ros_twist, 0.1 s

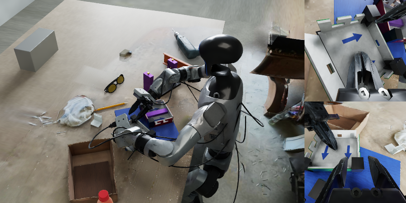R 321 66 108, 41 75 -52, 88 -47 1, 38. L 288 144 76, 14 -72 -68, -78 -50 37, 0. Camera -112 938 1047, 28 -70 -66, -93 -38 0

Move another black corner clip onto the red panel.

right_twist: {linear: {x: -0.003, y: -0.002, z: -0.012}, angular: {x: -0.02, y: -0.01, z: -0.01}}
right_gripper: {position: 0.034}
left_twist: {linear: {x: 0.000, y: 0.000, z: 0.000}, angular: {x: 0.00, y: 0.00, z: 0.00}}
left_gripper: {position: 0.000}
